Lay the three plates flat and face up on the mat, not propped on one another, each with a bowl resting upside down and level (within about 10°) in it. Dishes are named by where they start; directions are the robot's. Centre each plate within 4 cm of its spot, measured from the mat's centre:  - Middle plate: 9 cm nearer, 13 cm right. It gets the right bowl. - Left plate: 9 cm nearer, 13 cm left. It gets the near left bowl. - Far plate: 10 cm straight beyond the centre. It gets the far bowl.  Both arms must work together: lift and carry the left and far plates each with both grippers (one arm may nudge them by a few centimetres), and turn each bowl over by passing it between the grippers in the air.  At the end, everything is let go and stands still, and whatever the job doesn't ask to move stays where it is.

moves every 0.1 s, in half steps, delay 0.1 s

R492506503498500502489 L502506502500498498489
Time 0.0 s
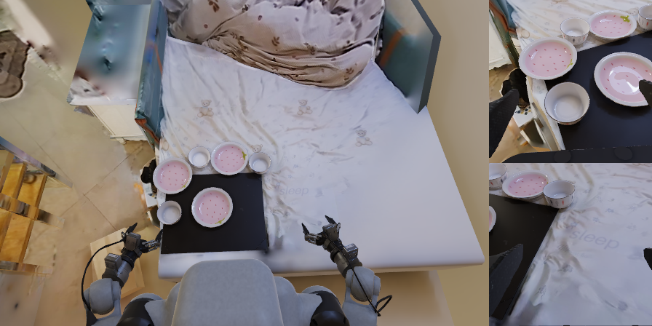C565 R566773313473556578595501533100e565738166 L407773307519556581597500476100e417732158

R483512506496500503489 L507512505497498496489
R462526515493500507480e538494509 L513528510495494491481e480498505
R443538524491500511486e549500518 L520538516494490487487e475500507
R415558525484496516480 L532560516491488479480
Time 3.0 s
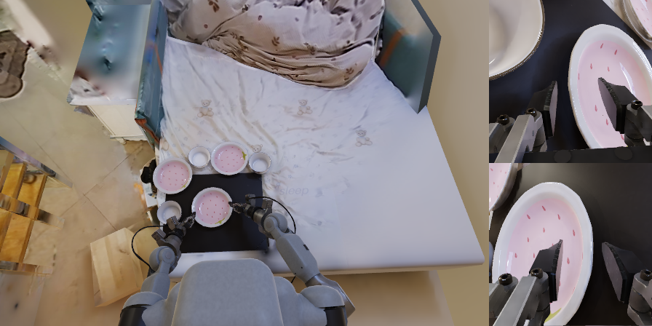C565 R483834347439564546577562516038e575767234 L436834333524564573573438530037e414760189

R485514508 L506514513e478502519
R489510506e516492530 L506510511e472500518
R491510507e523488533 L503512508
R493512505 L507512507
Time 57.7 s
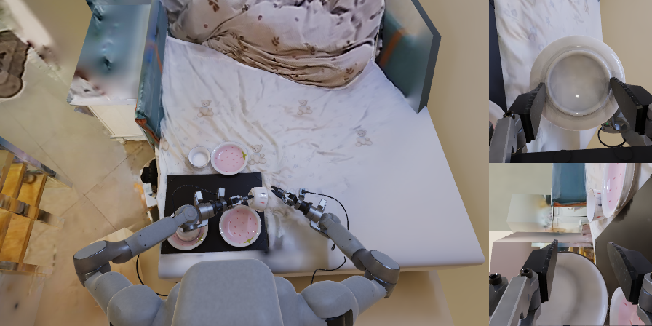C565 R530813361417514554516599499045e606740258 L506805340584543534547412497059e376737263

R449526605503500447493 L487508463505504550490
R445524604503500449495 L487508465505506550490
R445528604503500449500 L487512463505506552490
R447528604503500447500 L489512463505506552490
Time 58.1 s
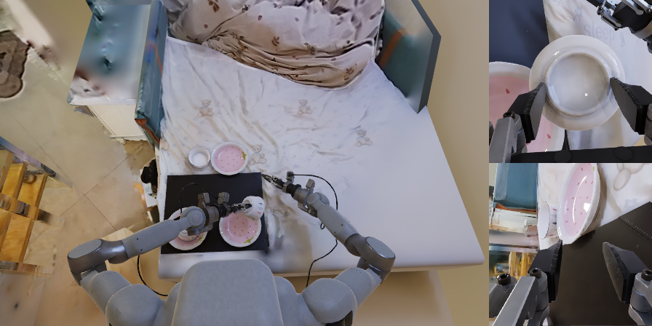C565 R518822384431548553557582500038e599739271 L500811332558575533580441494059e377735267

R449528604503500449500e431514574 L493512461505508552490
R453528603501500449500e415516578 L489514463505508552490e556530541
R465526587501502460500 L489516465505506552490e568538540
R474516578502502467500 L491518465505504550490
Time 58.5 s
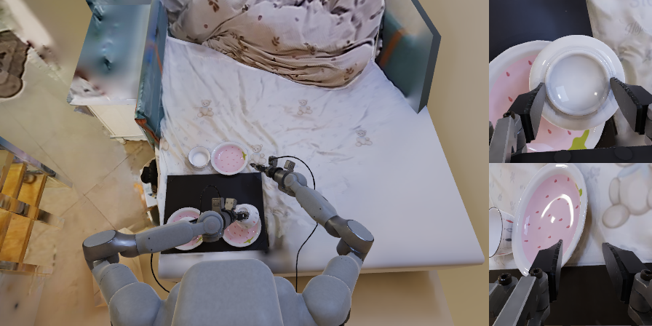C565 R507827400447566553578562502038e588741283 L496815326530589533595472490059e386738275

R494522549501502476500 L494516469503506542490
R498514533500502484500 L493514479502504534490
R512512517499502492500 L491512491503502524490
R511506507 L495506495502502514490
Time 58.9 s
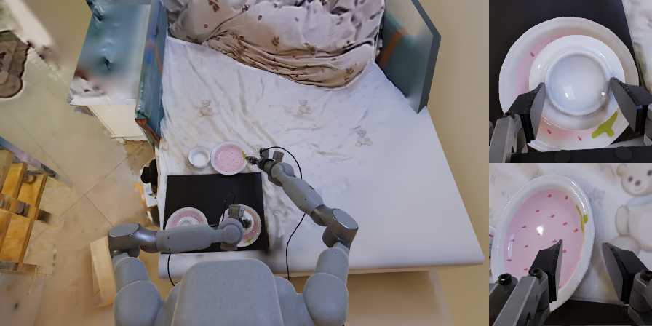C565 R504829407455571554585552503038e579740291 L495818320508594534599496486059e397742282

R514506502 L492504501501500508490e511488521
R512506500 L497500504e504486518
R510506501 L497498506
R510506501 L499500504
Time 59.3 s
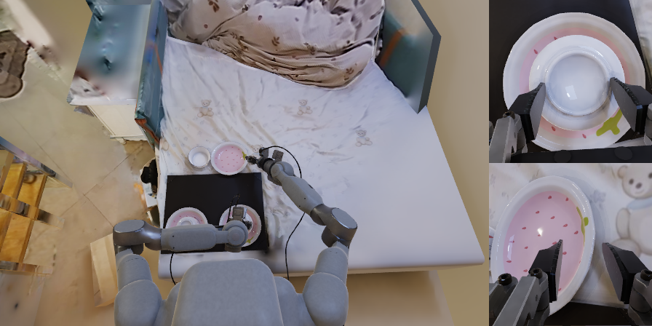C565 R505829407455571554585552503038e578740291 L494818319505594534599499486059e400741284

R512506500
R512506502
R510506501
R510504501
R510504501
R510504501
R510504501
R510504501
R510504501
R510504501 L498510498
R510504501 L498520498
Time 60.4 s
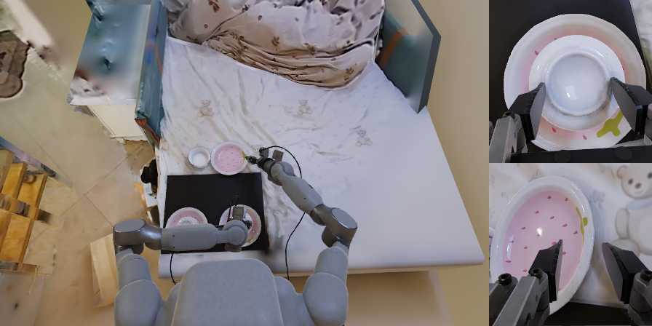C565 R505829407455571554586552503038e578740291 L494819320505594534599500486059e400741284

R508504501 L497528496
R506504501 L497530494e501492508
R504502501 L497526494e500488512
L498520498
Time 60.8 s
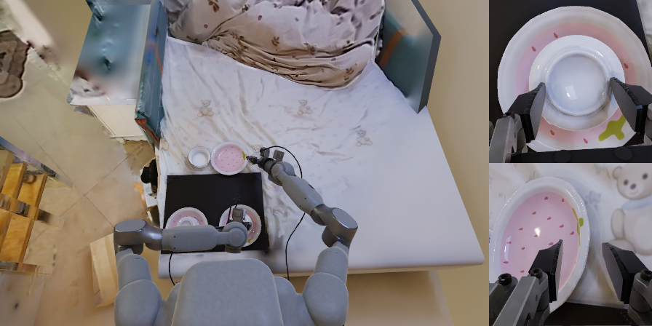C565 R506830407456572554586552502038e579740291 L493825319505594534599500487059e400741285

L500514500
L500512500498500498490
L502514498
L497514496e501490510
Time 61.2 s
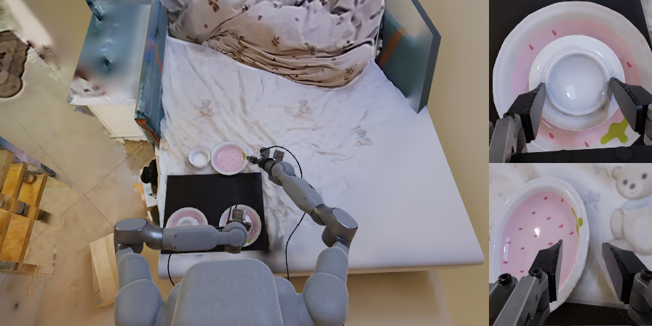C565 R506830407456572554586552502038e579740291 L494827319506594533599499487059e400740286

L497514496e504488514
L500508500500500502517
L500504502500500500517
L502502500500500500515
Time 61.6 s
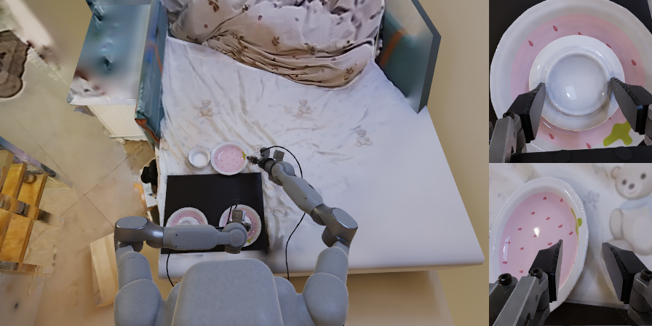C565 R506830407456572554586552502038e579740291 L494828319506594533599499487070e400739287

L498502498500500500505
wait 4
L498496500
L498488500
L488482520499494496489
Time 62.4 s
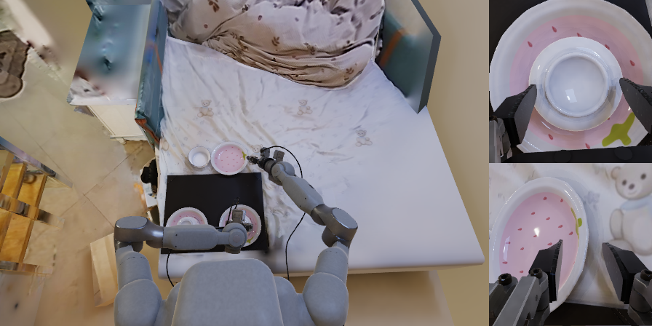C565 R506830407456572554586552502038e579740291 L493828319505594533599499487074e399738286

L483478539501490492489
L465480571502484486484e457472494
L457484588500478482489e450472486
L437498617501470480485
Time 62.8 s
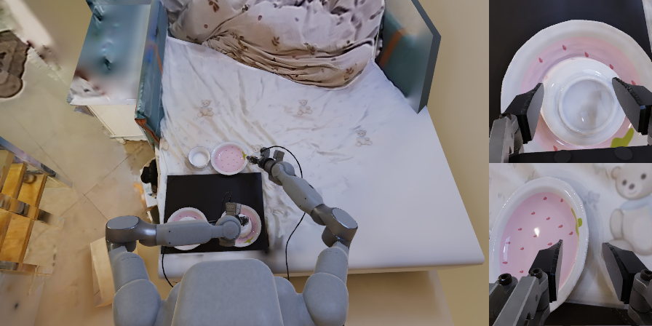C565 R506830407456572554586552502038e579740291 L488824330511593534599489497057e393735285

L434508628501468476490
L423514633501466474485
L423516633501466474490e477512467
L422516631501466476492e492522471
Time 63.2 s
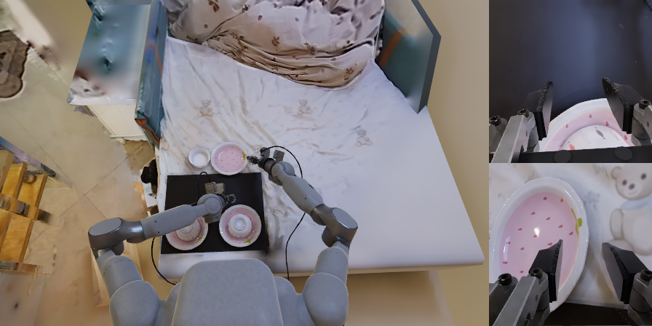C565 R506830407456572554586552502038e579740291 L476825356522590538594470517040e386733281

L424518627499464474500
L424518627499464474500
L426518627499466476500
L439516605499472480500
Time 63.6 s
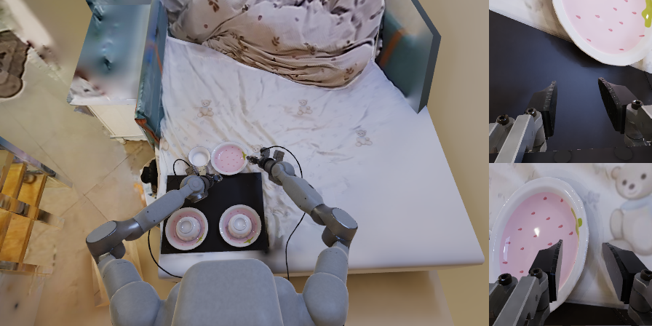C565 R506830407456572554586552502038e579740291 L464828380529585544580453538038e387736279

L447512590500476484500e531522508
L464508561500484488500e527520505
L479506537499490492500
L488506514
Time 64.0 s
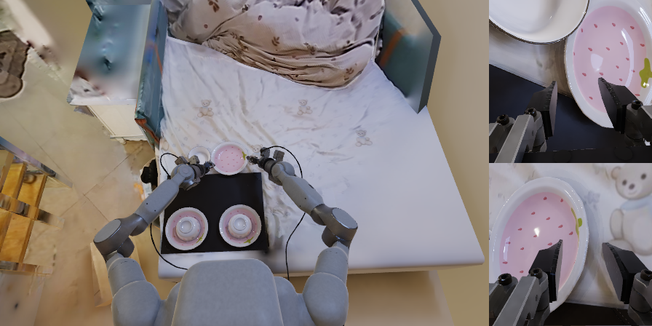C565 R506830407456572554586552502038e579740291 L456830393531582547571447546038e391738280

L499500506
hold
L504498501
hold
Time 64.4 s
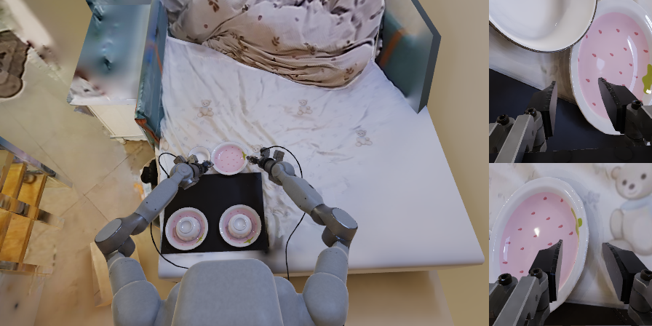C565 R506830407456572554586552502038e579740291 L455830394531582547571447547038e392738281

hold
hold
hold
R493510507 L505512505
R488522514 L508524513
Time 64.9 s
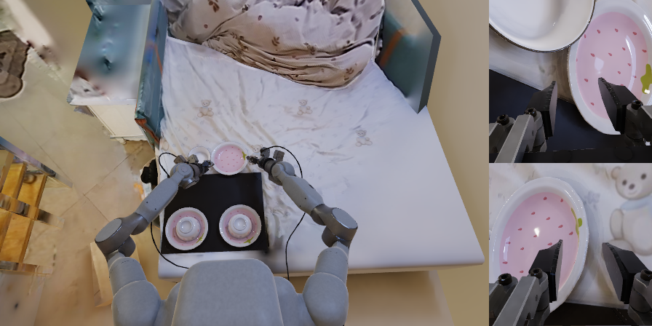C565 R505831408455571554585552502038e576741292 L456831395532582547570446547038e394739282

R484530518 L510534517
R493530521 L506534515
R497526521 L504530514
R498522516 L504524512
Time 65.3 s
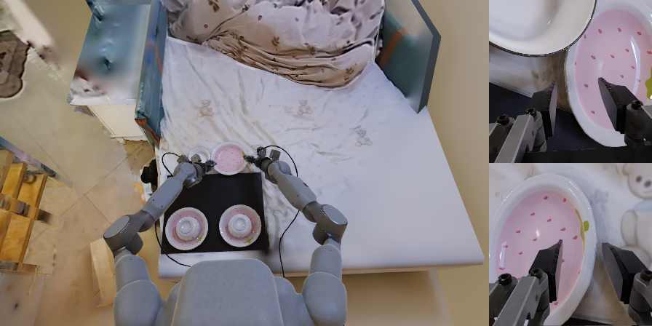C565 R502836411455571553585552502038e569741295 L459837398532582547570446547038e399740284

R500518512 L501520510
R499514510 L501516506
R501510510 L499514506
R501510508 L501512506
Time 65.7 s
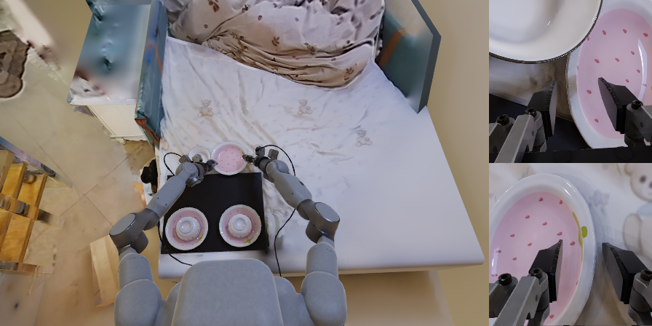C565 R501838413455572554585552502038e564742297 L459839399532582547570446547038e402741286

R499510508 L503512506
R499512508 L503512506
R501508506 L501510504
R504506503502502498463 L498506502500500500463
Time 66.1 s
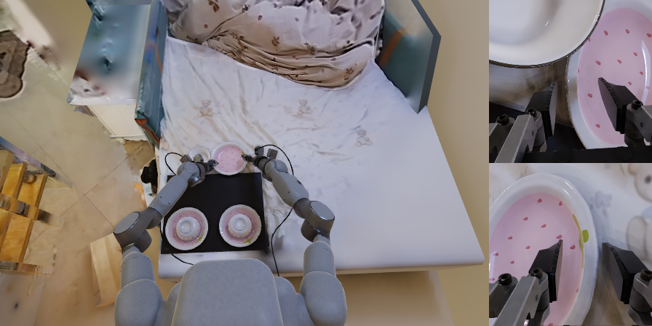C565 R500840414455571554585552502033e561741298 L460841401532582547570446547032e404741287

R504502503502502498463 L498504500500500500463
R500502500500500498473 L500502498500500502474
R496502497498498500488 L504502497500500500489
R496502497500498500487 L504502497502500500489
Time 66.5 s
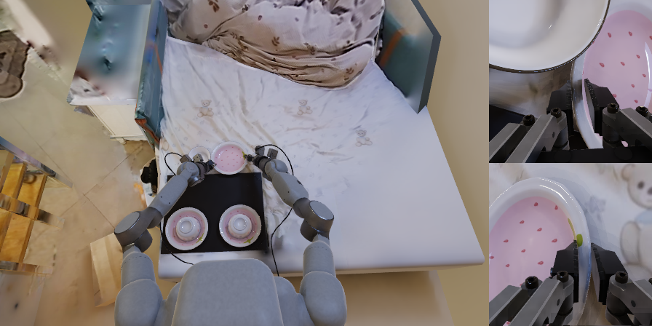C565 R501840415456572554586551501014e560741298 L459841401531582547570446547012e404741287

R496502497500500500487 L504502497502502500489
R496502497 L504502497
R496502497 L504500497
R496502497 L506500497
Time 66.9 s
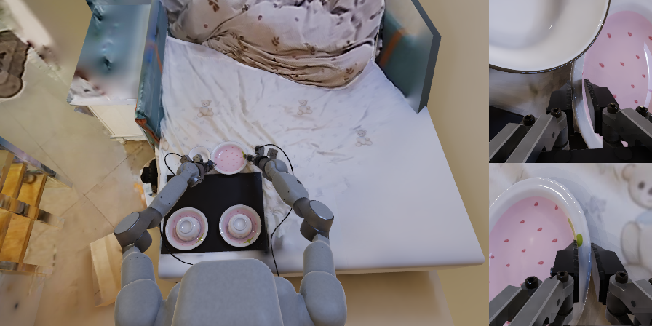C565 R501840415456572554586551501014e560741298 L459842401531582548570446547012e404741287

R496502497 L506502497
R496502497 L506502497
R496502497 L506500497
R497502496 L506500497
R497502496 L506500497
R497502496 L506500497
R498502498 L506500497
R498502498 L506500497
L506502497
L506502497
L506500497
L506500497
L506502497
L506502497
R499492496 L506492497
R501482496 L503482496
R506454485506502501490 L509454489504504501490
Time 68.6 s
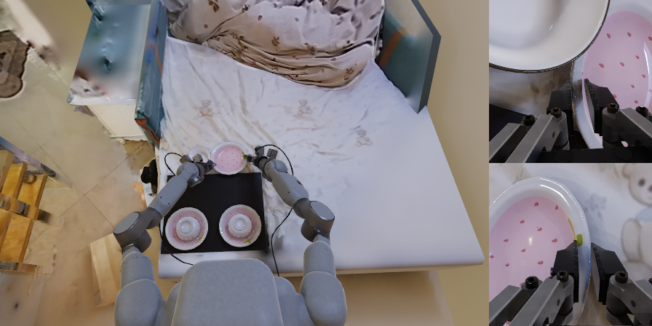C565 R501839414457572554586551501014e565742296 L459841400531582547571447546012e402741286

R509428477511506505490 L512432484510506503490
R499430458513508506490 L504436469512508502490
R485444446513508506490 L492452455510508503490
R482462452511506505490 L487472459506506501490
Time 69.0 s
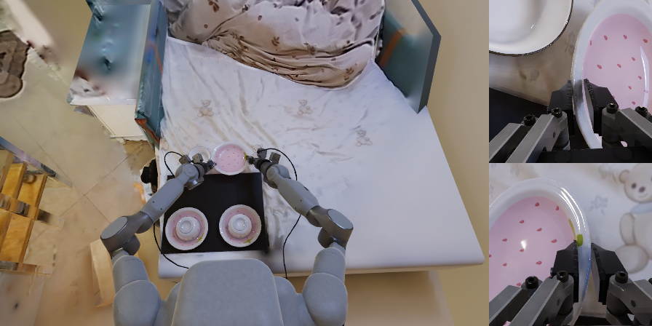C565 R502829405459568561585552500014e577744288 L459829395532580551574445539011e393739281

R476476453506504503490 L482486458504506499490e460504457
R467482448504506503490e513526458 L470492454504506499490e457504451
R458488439503506504490e508532455 L462498442502506500490
R472488459 L477498461
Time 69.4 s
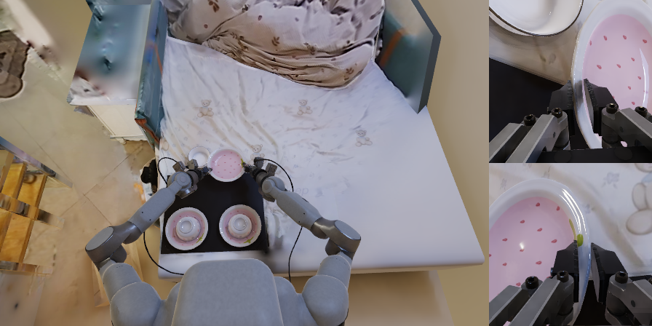C565 R496828393461566564584553497014e583748280 L453828384533579551576445534011e383738271

R473486463502504502490 L479496464502504500490
R470484456504506501490 L474496457502506500490
R458488439504506503490 L462500442500506500490
R470490458 L476502459
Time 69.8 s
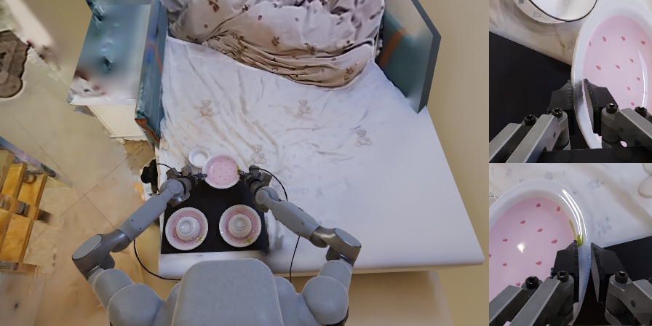C565 R491827384463565566584554494014e583751274 L448827377535579551577445531011e377736265

R472496459502502502490 L478508458500504500490
R470500454502504502490e492524467 L474512453502506500490
R464510440e487530459 L468520442e473496451
R477504463503502504490 L481516460e487504465
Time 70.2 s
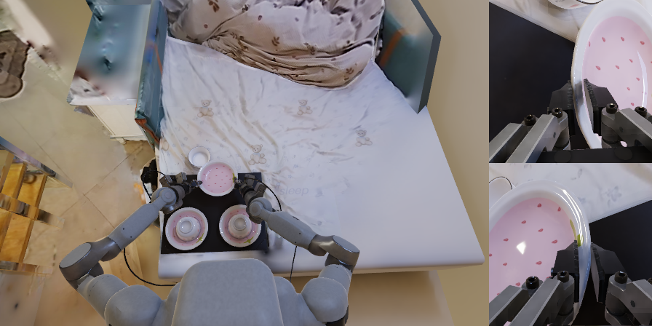C565 R486830372464565567584554492013e582755269 L442830367536579550579445529011e371733258

R483506480 L488520473
R484510486 L489524479
R483518480 L488530473
R486516484 L491528477
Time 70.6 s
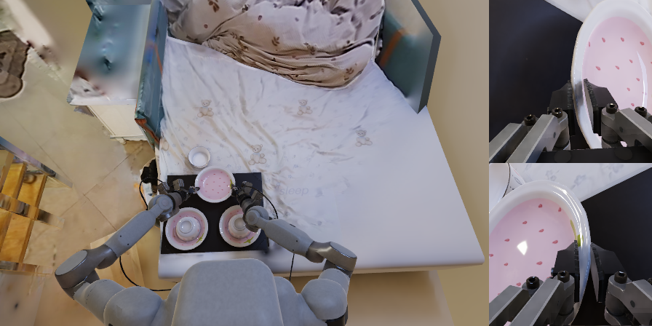C565 R484834368464565567584554492013e581758265 L440833363536578550579445529011e370734254

R487508490 L492520483
R489506491 L494516487
R492500497 L497510490
R492498501 L497510494
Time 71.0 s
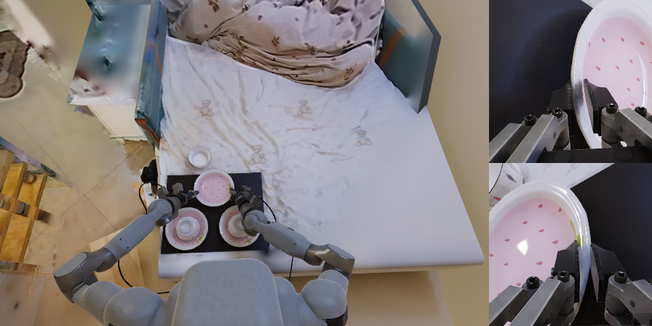C565 R483837366464565567584554492013e580759264 L439836360536579550579445529011e369734253

R492498503 L497510496
R492502501 L497514494
R494504501 L499516494
R494504501 L499516494
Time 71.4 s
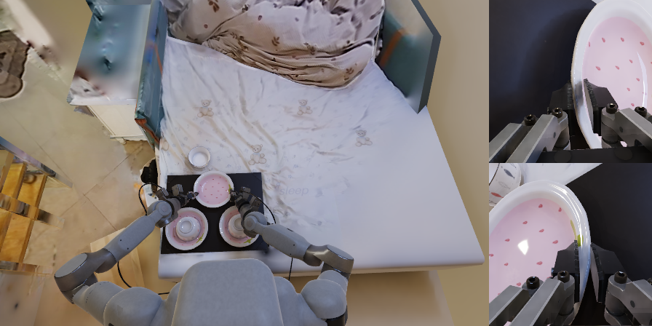C565 R482838365464564568583555493013e579759263 L439838360536578551578445528011e370734252

R494502499 L499514492
R496502499 L501512492
R496502499 L501510492
R496502499 L501510492
R496500499 L501510492
R496500499 L501510492
R496500499 L501510492
R496500499 L501510492
R496500499 L501508492
R496500499 L501508492
R496500499 L501508492
R496500499 L501508492
R496500499 L501508492
R496500499500500500525 L501508492498502500526
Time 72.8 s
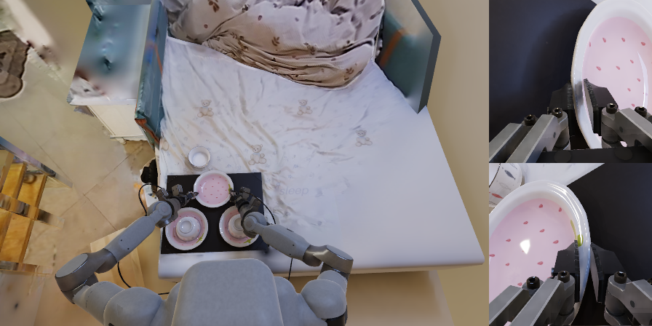C565 R482838365464564568583555493013e579760263 L439838360537578551578445528011e370735252

R496500497500500500525 L501506492498502500526
R501494492500500500521 L495496495500500500522
R515490492500502498507 L487480506502498502507
R524476481500502500507 L478468499
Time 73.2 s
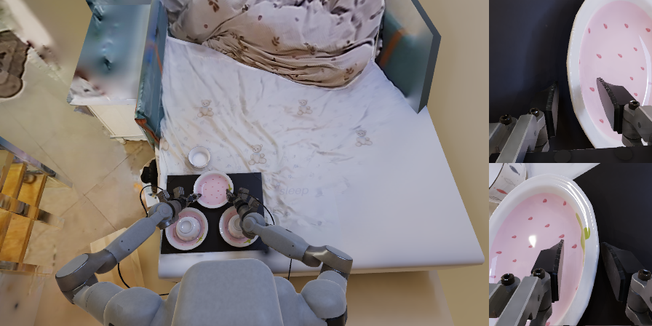C565 R481837363463564568583555493037e581759261 L439839356537579548579446528036e368733251

R526462470501500504506 L475458495
R532448468500496514514 L467452506506500503500
R533436472499494524511 L466450519507502507500
R532432486499490536516 L466454549510504513500
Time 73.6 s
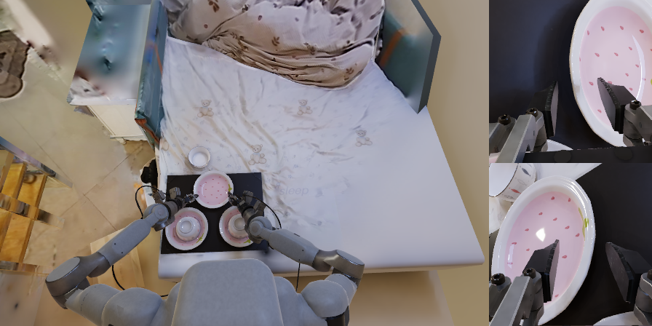C565 R485828357455560566577563494049e590755257 L436833354536580549581447527036e366731250

R526430495498486545511e561466458 L468458579513504519500
R535434505496484549516e548472465 L470470607515506522505
R536436511495484553512 L472480623517508524505e539530553
R543444517497486551513 L467484631518508526505e548532560
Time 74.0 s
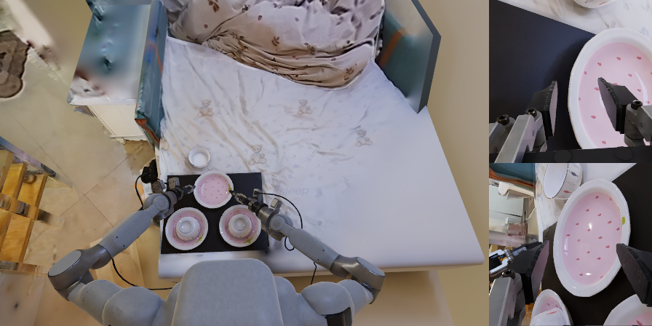C565 R487813354427539556548588501067e599750252 L432829371527580553590459516040e370731257

R540446515497486551507 L465484632516506526500
R538448515495486551500 L463480632516506526500
R541446521494486549500 L466482627516506526500
R535454520498488543500 L468486607513504521500
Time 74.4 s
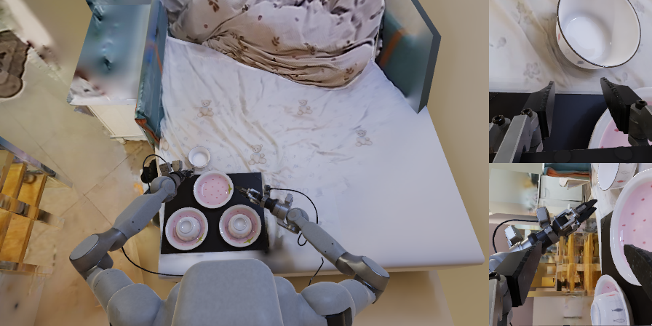C565 R491799354410508544509600501074e600749253 L428828394516579559597475506042e379735270

R531462518496492535500 L472488590510504517500
R520480512497494523500 L472488562508502513500
R516488512500498512500 L477488543505500507500
R511498511 L483490524
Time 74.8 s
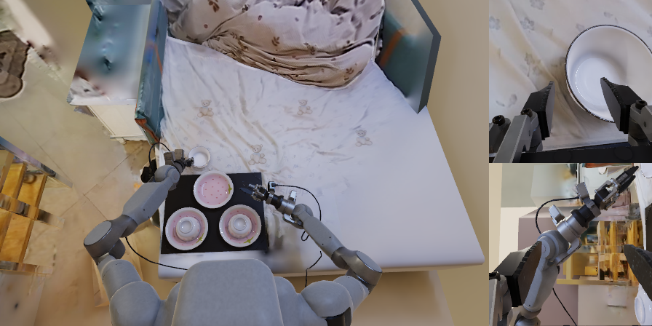C565 R495793356408490539489599499074e596750257 L425828406512577562599484502042e386735278

R507500507e506490515 L486490516
R505500505e506490513 L489488509
R507500505 L491488509
R507500507 L491488509
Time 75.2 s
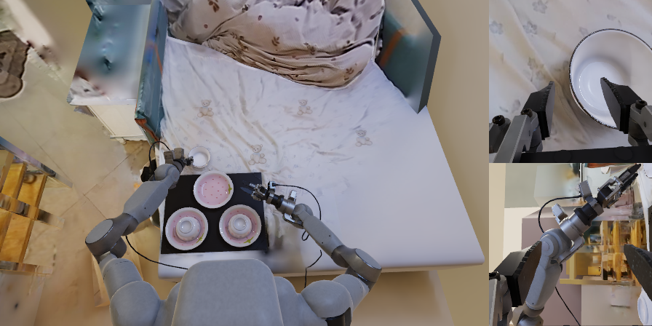C565 R494793356408490539489599499074e596750258 L425828406511577562599484502042e386735279

R507500507 L489488509
R507500505 L489488509
R507500505 L491490509
R507500505 L495494507
R507500505 L496498503
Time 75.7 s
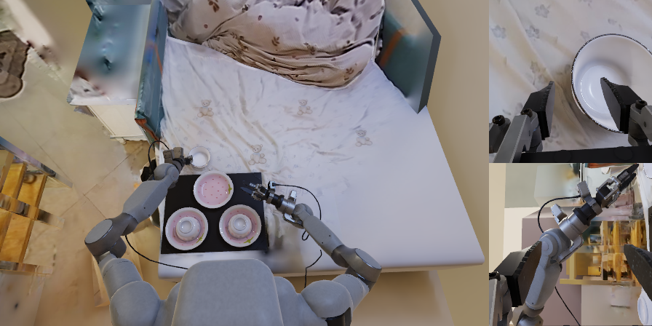C565 R495793356408490539489599499074e596750258 L424827407511577563599484502042e386734279

R505500505 L496498503
R505500505 L498498502
R505500505 L498498502
R504500503 L496498503
R504500503 L496498503
R504502503 L496498503
R503500504 L496498503
R503500504 L496498503
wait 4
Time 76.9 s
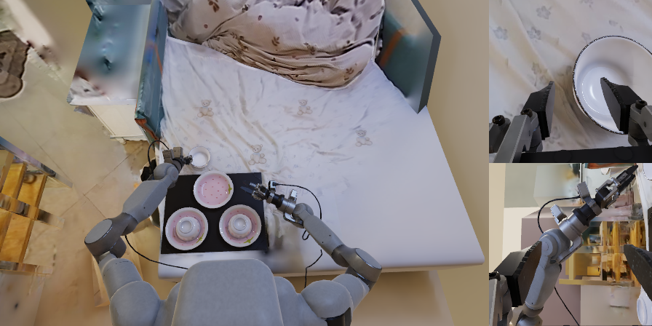C565 R495793357409491539490599499074e596750258 L424827408511577563599484503042e387735280

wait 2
L503512506
L504524512
L508534513
L506536513
L504532512
